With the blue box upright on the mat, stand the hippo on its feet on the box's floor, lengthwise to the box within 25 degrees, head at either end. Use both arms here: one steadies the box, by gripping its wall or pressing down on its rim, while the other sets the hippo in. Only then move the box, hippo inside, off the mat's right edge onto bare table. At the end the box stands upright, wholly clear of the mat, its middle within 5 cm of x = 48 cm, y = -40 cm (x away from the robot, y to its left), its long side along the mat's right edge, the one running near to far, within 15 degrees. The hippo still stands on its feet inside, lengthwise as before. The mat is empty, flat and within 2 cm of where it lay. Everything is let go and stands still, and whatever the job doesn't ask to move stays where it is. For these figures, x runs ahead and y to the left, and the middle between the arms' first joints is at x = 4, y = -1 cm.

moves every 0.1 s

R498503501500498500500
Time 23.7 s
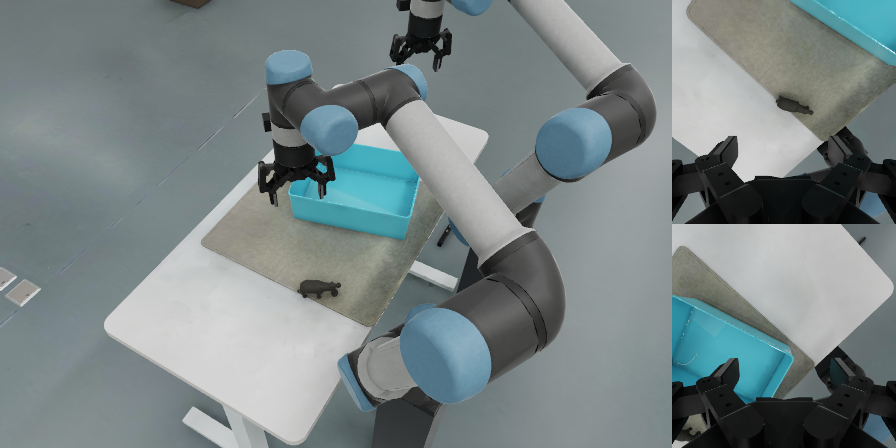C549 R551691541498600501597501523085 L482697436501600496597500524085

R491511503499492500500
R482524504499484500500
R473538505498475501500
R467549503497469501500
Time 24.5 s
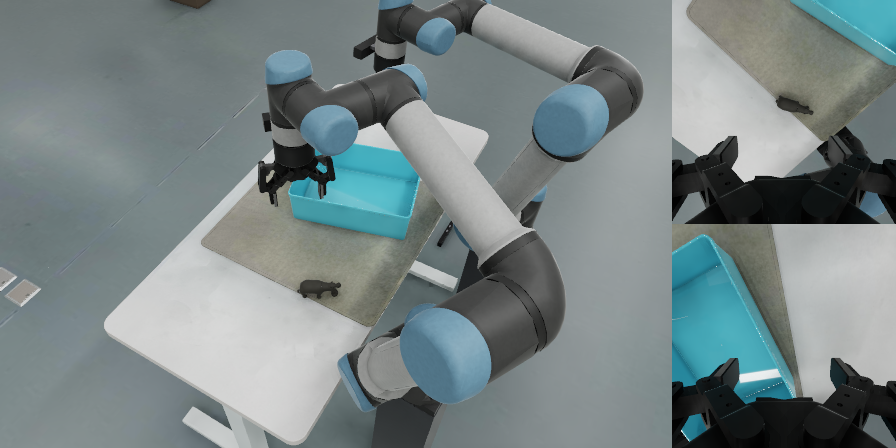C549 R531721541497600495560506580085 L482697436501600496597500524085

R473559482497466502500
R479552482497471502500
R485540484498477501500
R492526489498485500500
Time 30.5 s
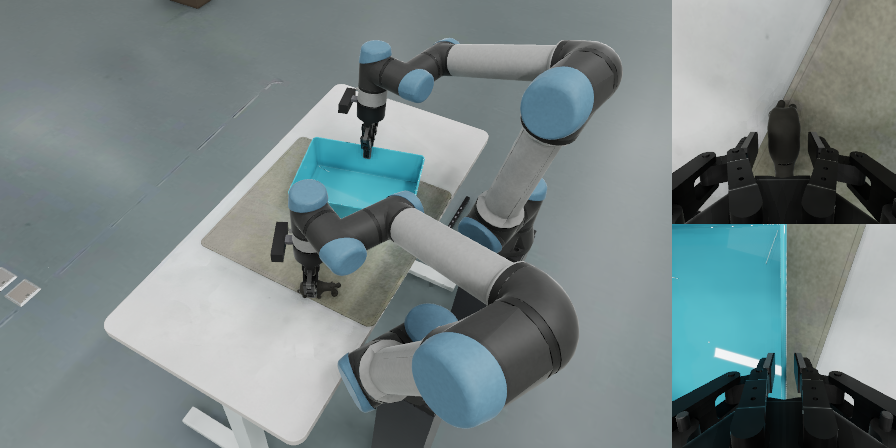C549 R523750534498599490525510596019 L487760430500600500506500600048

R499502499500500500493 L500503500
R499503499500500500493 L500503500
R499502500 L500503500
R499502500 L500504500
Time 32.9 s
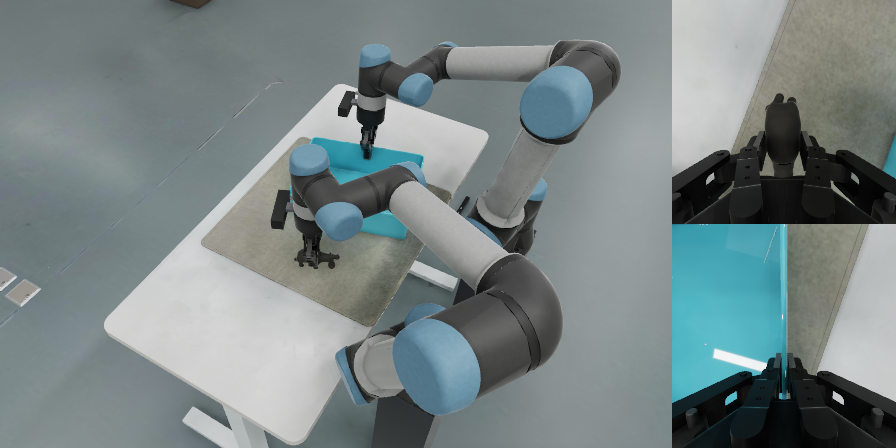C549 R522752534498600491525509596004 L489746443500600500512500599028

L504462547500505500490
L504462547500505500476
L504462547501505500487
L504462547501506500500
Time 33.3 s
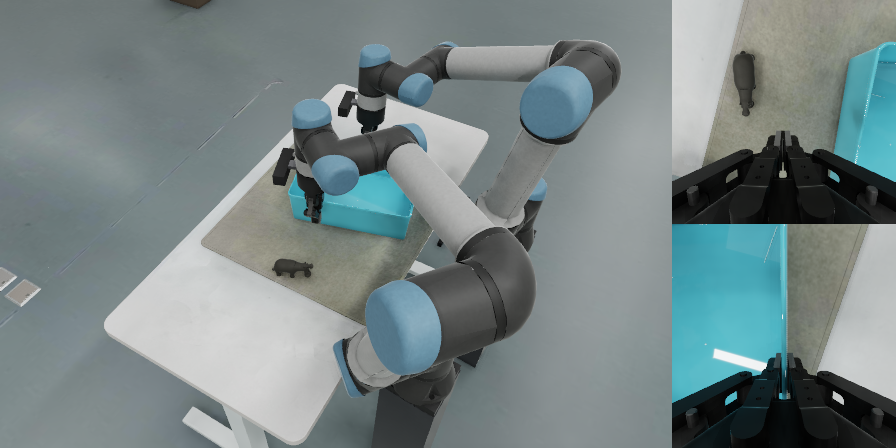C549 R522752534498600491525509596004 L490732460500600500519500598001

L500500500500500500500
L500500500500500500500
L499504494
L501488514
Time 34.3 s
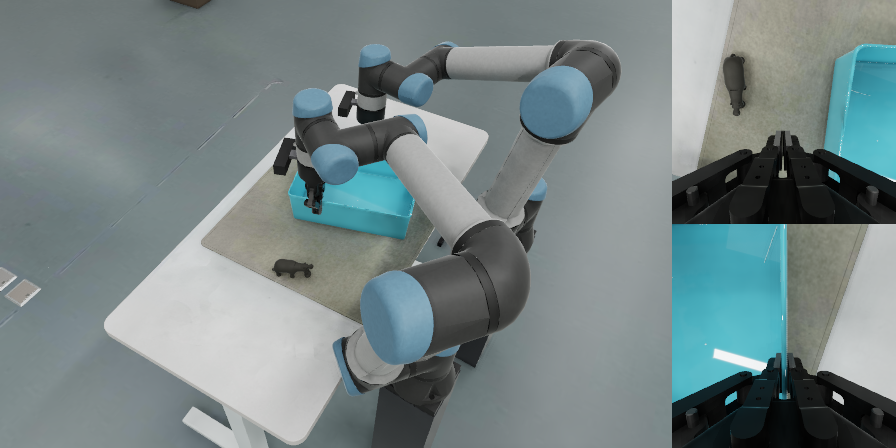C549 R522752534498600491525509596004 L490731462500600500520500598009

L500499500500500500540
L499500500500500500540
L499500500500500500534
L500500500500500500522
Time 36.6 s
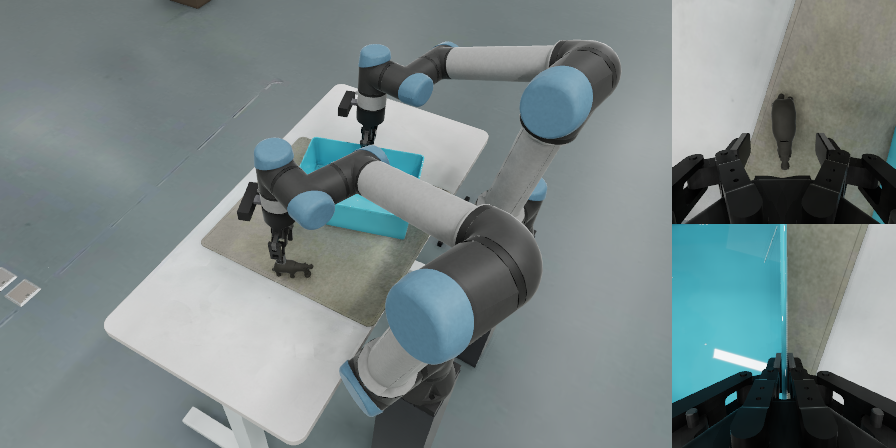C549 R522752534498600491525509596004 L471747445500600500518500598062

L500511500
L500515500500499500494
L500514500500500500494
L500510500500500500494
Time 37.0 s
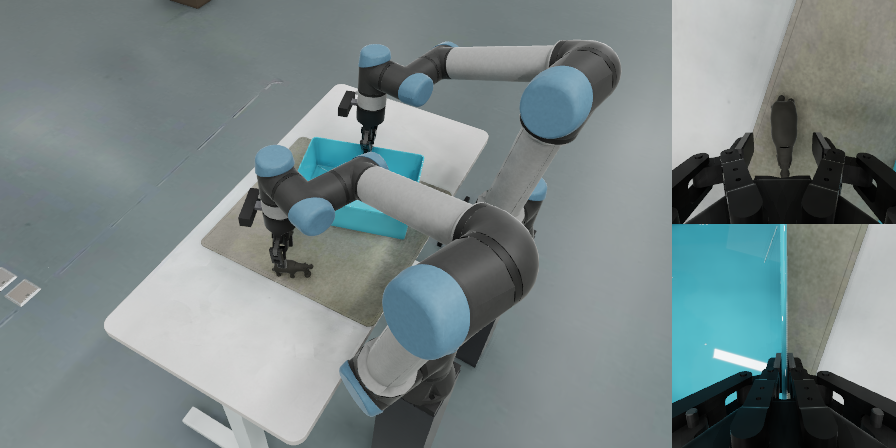C549 R522752534498600491525509596004 L471752445500600500517500599056

L500509500
L500509501
L500510501
L500509500500500500495
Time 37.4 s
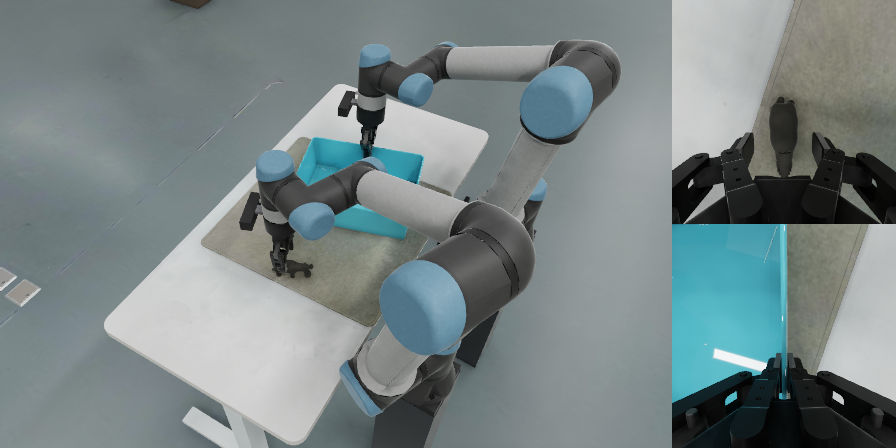C549 R522752534498600491525509596004 L471755445500600500517500599056

L500508500500500500495
L500508500500500500495
L500507500
L500507500
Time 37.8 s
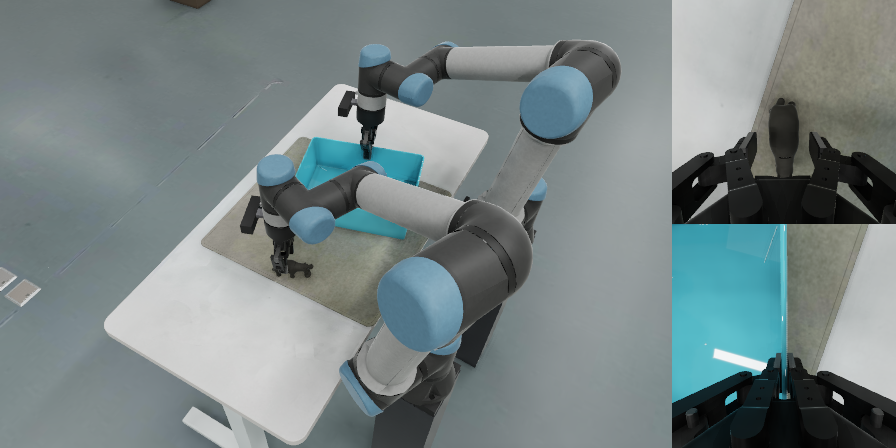C549 R522752534498600491525509596004 L471757445500600500517500599051

L500506500
L499506500
L499505500
L500505500
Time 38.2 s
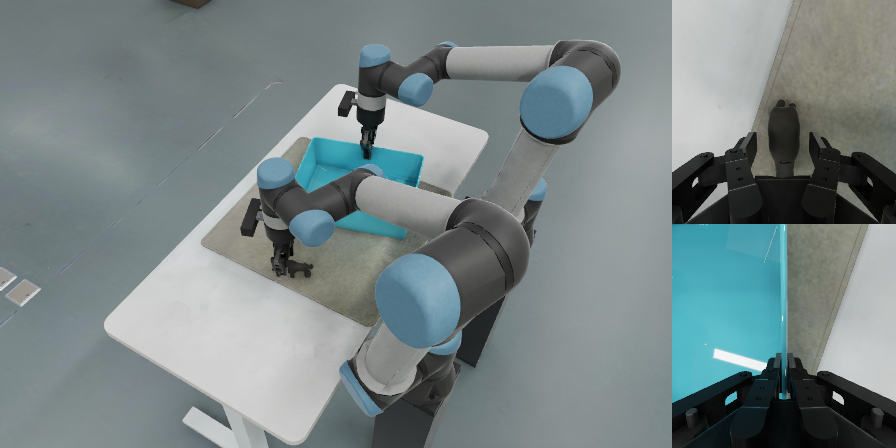C549 R522752534498600491525509596004 L471759445500600500517500599051

L500504500
L500503500
L499503500
L500503500
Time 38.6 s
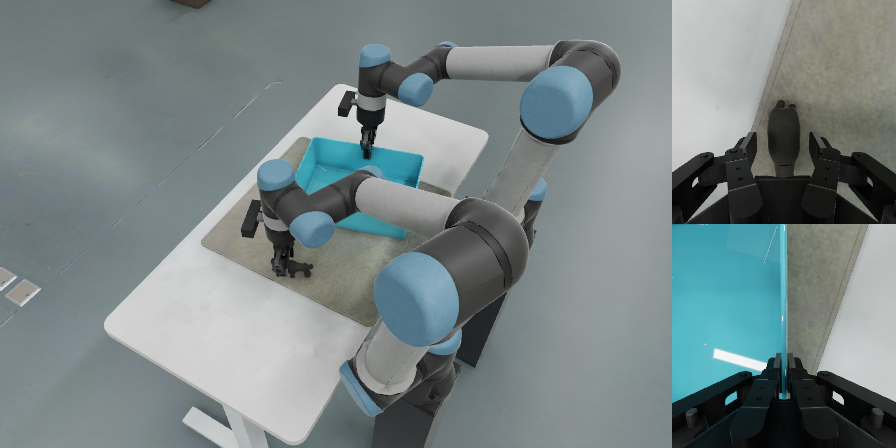C549 R522752534498600491525509596004 L471761445500600500517500599051

L500503500
L500503500
L500503500
L500503500
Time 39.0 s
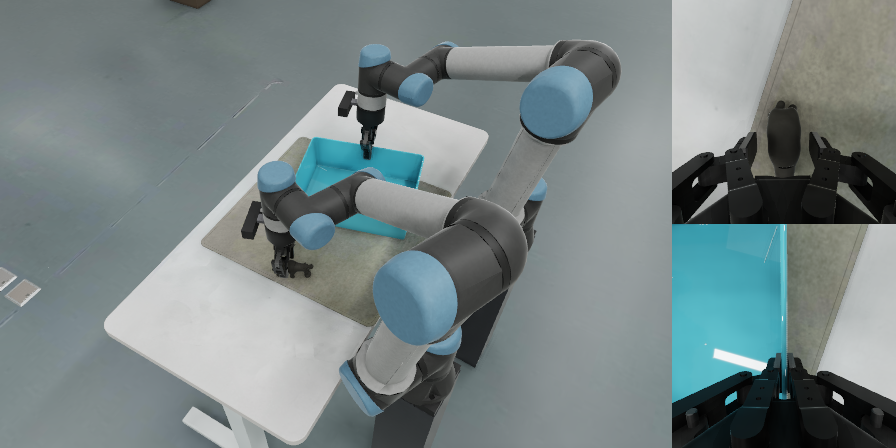C549 R522752534498600491525509596004 L471762445500600500517500599051

L500503500
L499503500
L500503500
L500503500
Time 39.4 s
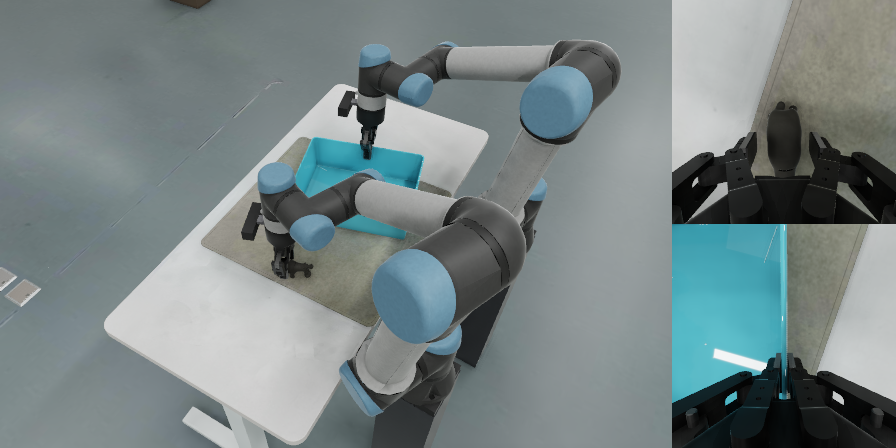C549 R522752534498600491525509596004 L471763445500600500517500599051

L500502500
L499501500500500500460
L499500500500500500460
L500500500500500500460
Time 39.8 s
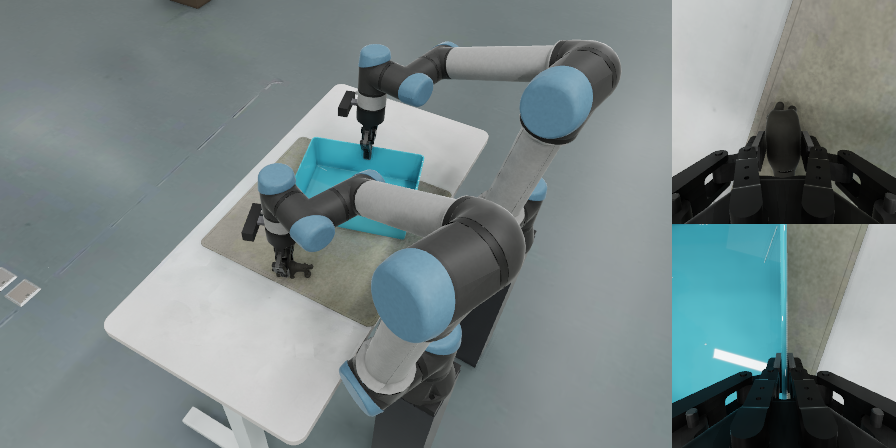C549 R522752534498600491525509596004 L471763445500600500517500599033

L500499501500500500466
L500499501500500500468
L499499500500500500468
L500500500500500500468
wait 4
L500492501
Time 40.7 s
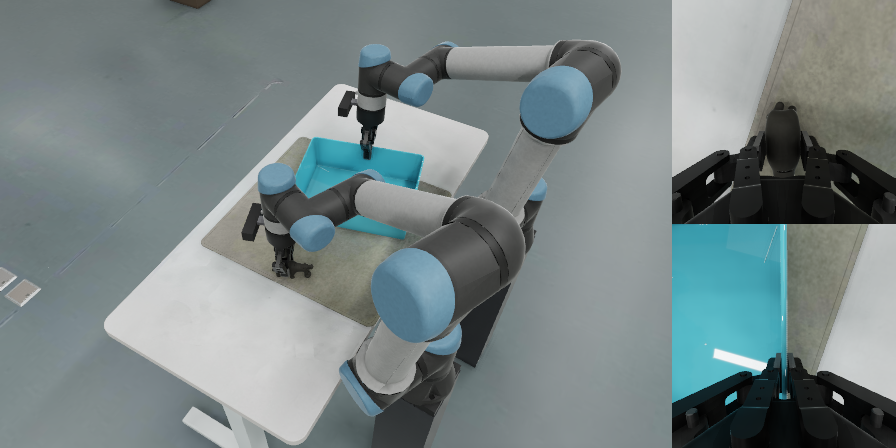C549 R522752534498600491525509596004 L471763445501600500517500599032

L500484502
L503473509
L505468516
L510467528500501501490
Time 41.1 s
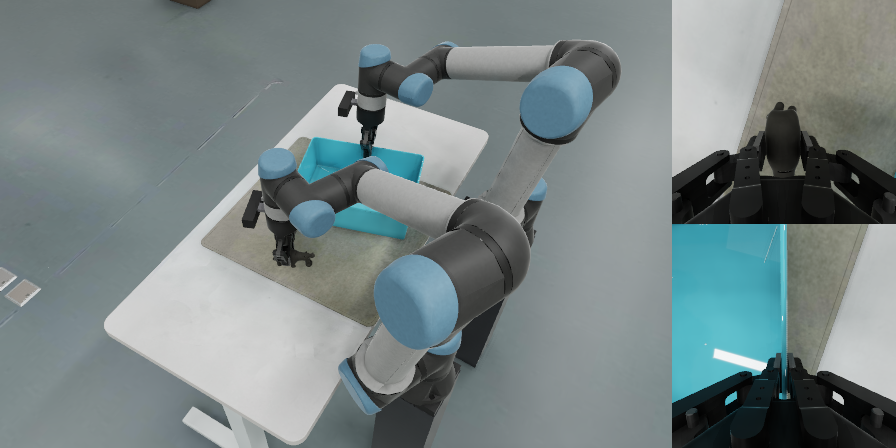C549 R522752534498600491525509596004 L473754448501600500517500599032

L512469535500502501490
L514471540500503500490
L514471540
L514472540500502500490
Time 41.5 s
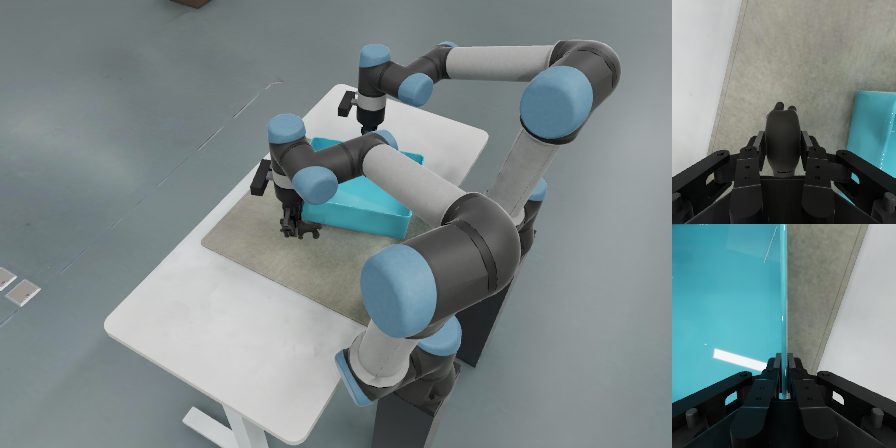C549 R522752534498600491525509596004 L477744462500600500520500598032

L515473540500502500490
L514473539500503500490
L514473539
L513474537500503500490
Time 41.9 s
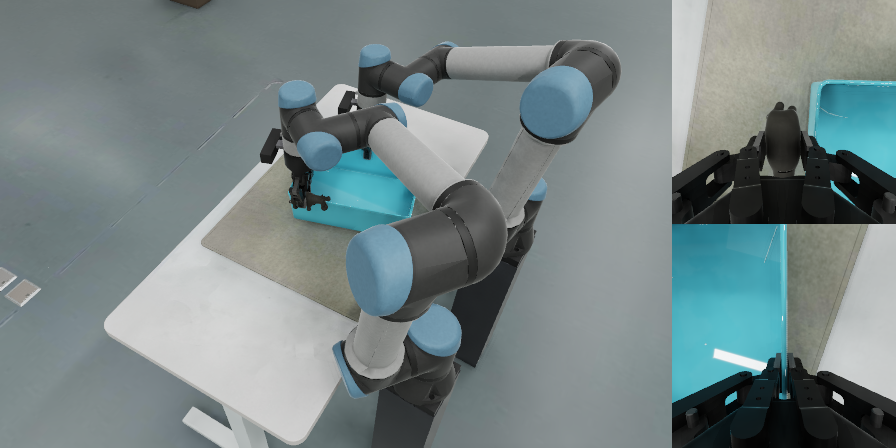C549 R522752534498600491525509596004 L482734476500600500523500597032

L513476535
L509483524
L506489516
L502496506
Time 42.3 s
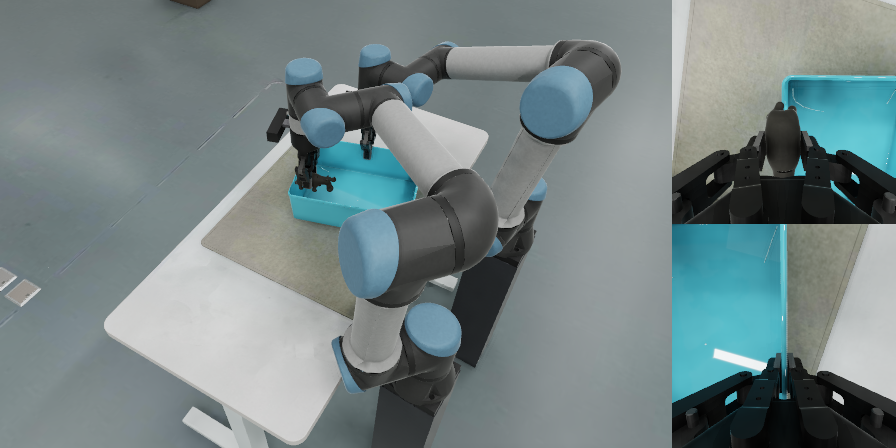C549 R522752534498600491525509596004 L485728484500600500524500597032

L502498503
hold
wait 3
L501509508
L505531526
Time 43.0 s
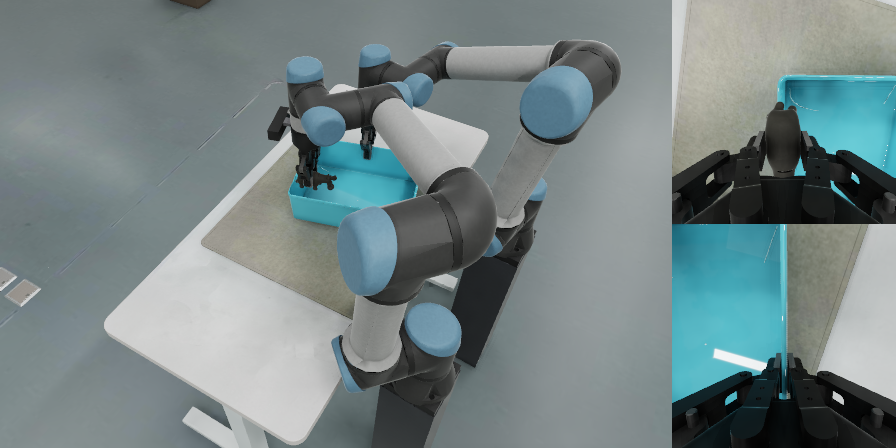C549 R522752534498600491525509596004 L486730487500600500524500597032

L512560546
L519579554
L521579547
L517558531
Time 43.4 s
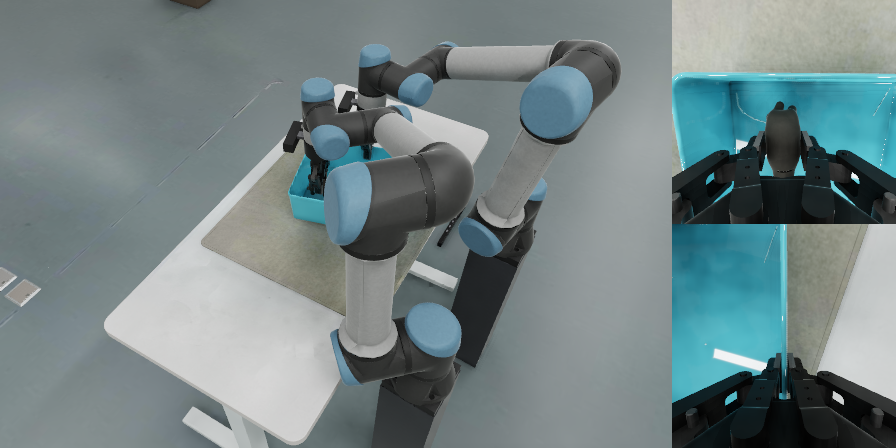C549 R522752534498600491525509596004 L492755504500600500524500597032

L509529513
L503509503
L500502499
L500502499
L500502499
L500502499
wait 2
L500504499
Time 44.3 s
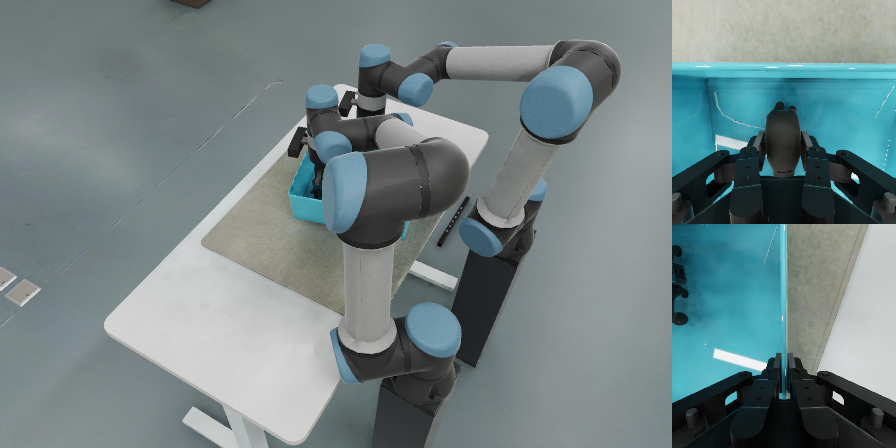C549 R522752534498600491525509596004 L493759506500600500524500597032

L500507499
L500508500
L500506500
L500504500
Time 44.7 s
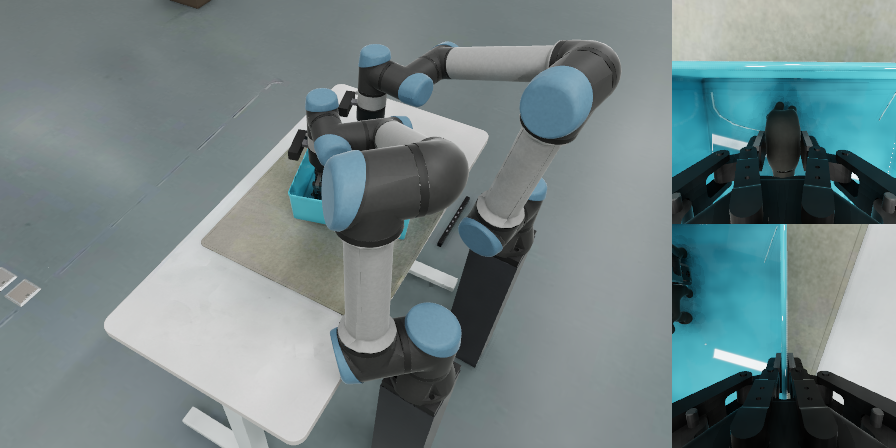C549 R522752534498600491525509596004 L493762506500600500524500597032

L500503500
L500501500500501500517
L500500500500501500517
L500500500500500500517
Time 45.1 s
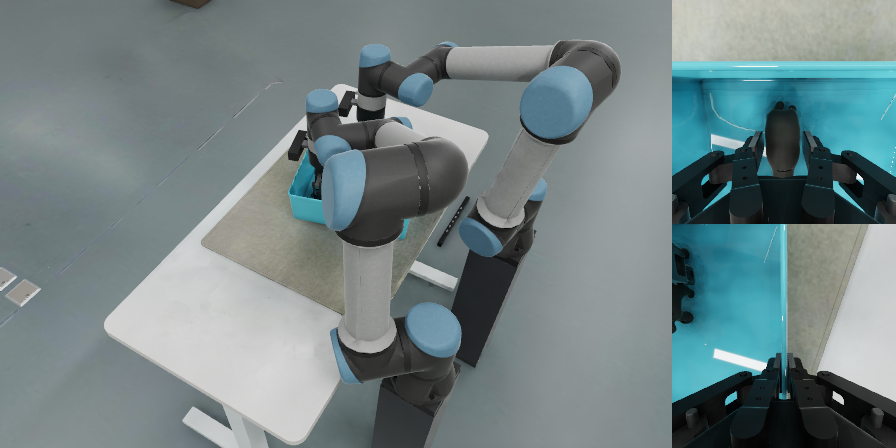C549 R522752534498600491525509596004 L493762506500600500525500597043

L500500500500500500510
L500491500
L500482500
L500462500
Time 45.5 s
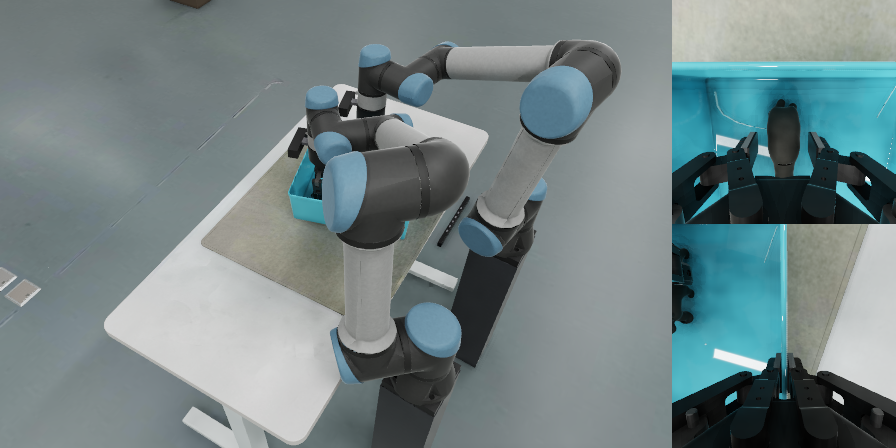C549 R522752534498600491525509596004 L493758506501600499525501597048

L500450501
L500438501
L500436501
L500437501
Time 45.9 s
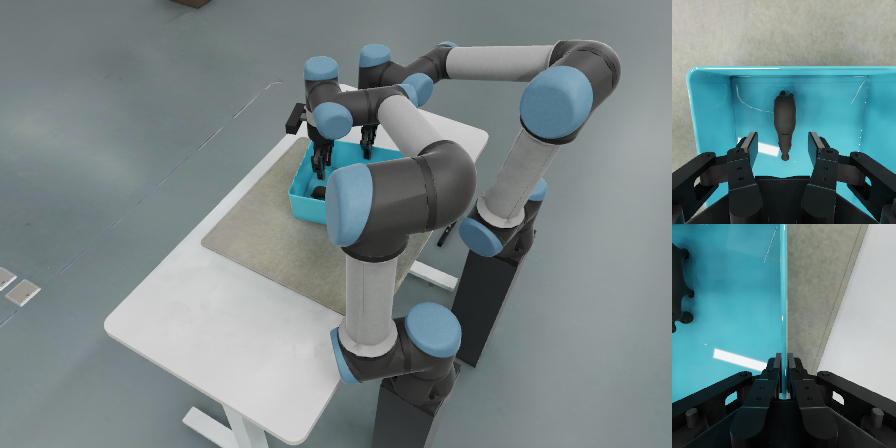C549 R522752534498600491525509596004 L493738506501600499525501597048

L500441502
L500456501
L500467501
L500484501
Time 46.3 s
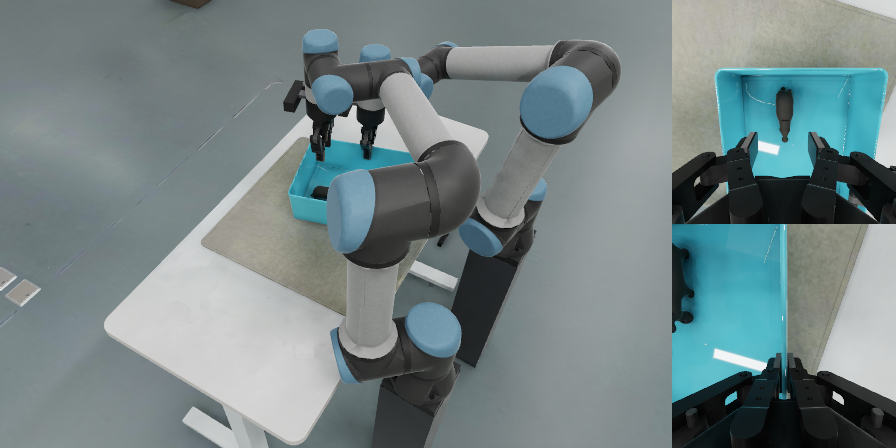C549 R522752534498600491525509596004 L493724506501600499525501597048

L500490501
L500496501
L500497500
L500497501
L500497501
L500498501
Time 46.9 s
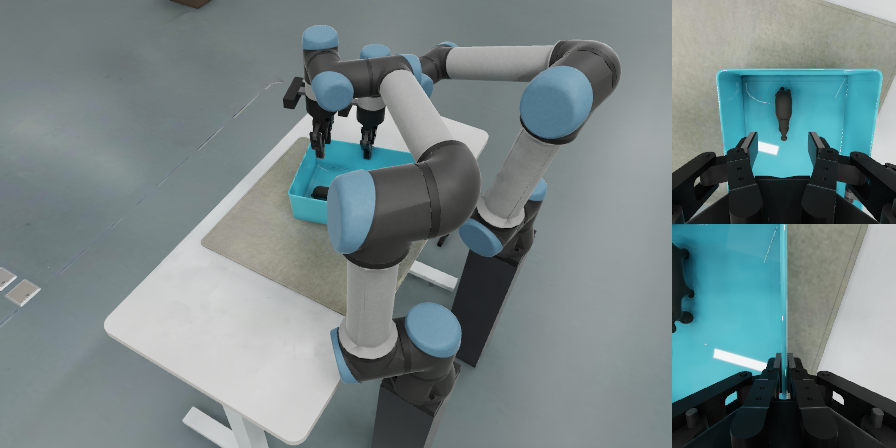C549 R522752534498600491525509596004 L493723506500600499525500597048

hold
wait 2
R500494500
R501488501
R503484505500506501496
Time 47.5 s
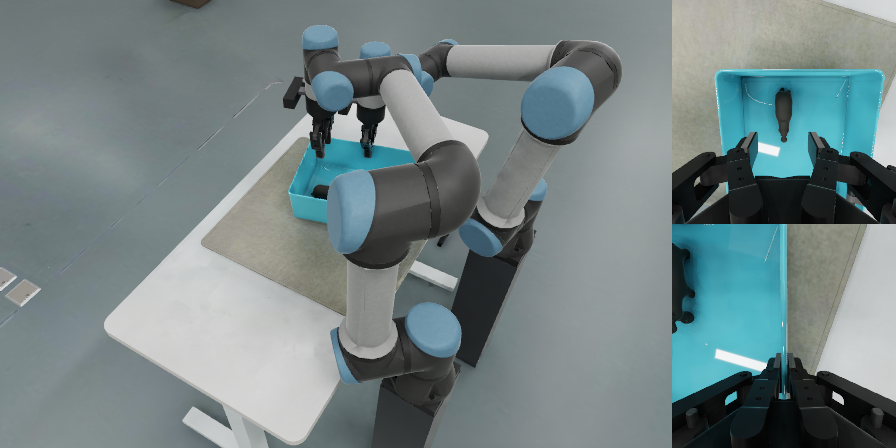C549 R523751534498600491525509596004 L493723506500600499525500597048

R504485510500512501496
R506486514500518501496
R506486516500519500496
R507486516500519500496
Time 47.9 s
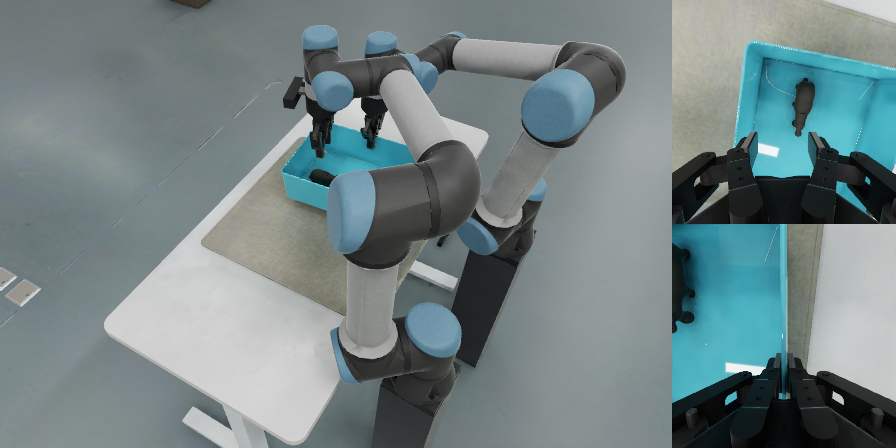C549 R525745538496600491545510589004 L493723506500600500525500597048

R507486516500519500496
R507486516500519501496
R507486517501520501496
R506487515501517501496
